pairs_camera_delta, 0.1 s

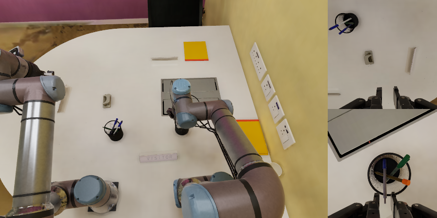R 79 71 1054, 2 53 85, 89 38 -26, 21. L -484 -125 827, 1 5 100, -100 2 1, 21. Camera 1080, -2 -53 -85

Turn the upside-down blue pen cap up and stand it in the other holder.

R: position x=+2 y=+2 z=+0 rotation rx=+0.1 ry=+0.2 rz=+0.9 grip=+1 | L: position x=+0 y=+0 z=+0 grip=+1
